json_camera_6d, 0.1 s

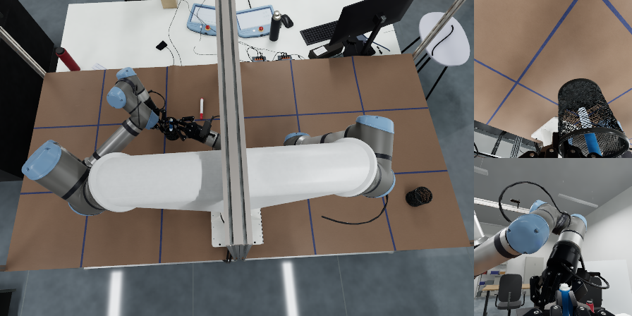R -302 -170 1423, -91 -39 -14, 32 -89 33, 14. L -364 -138 1466, 37 72 59, 79 -58 21, 9. Camera 1615, -1 -35 -94
{"right": {"position": [-0.302, -0.170, 1.423], "rotation": [0.252, -0.256, -0.933, 0.324, -0.886, 0.331], "gripper": 0.014}, "left": {"position": [-0.364, -0.138, 1.466], "rotation": [-0.495, -0.390, 0.776, 0.787, -0.580, 0.211], "gripper": 0.009}}

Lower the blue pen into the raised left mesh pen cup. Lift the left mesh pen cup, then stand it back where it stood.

{"right": {"position": [-0.303, -0.164, 1.438], "rotation": [0.253, -0.257, -0.933, 0.324, -0.886, 0.332], "gripper": 0.050}, "left": {"position": [-0.364, -0.138, 1.466], "rotation": [-0.494, -0.390, 0.777, 0.787, -0.580, 0.210], "gripper": 0.000}}
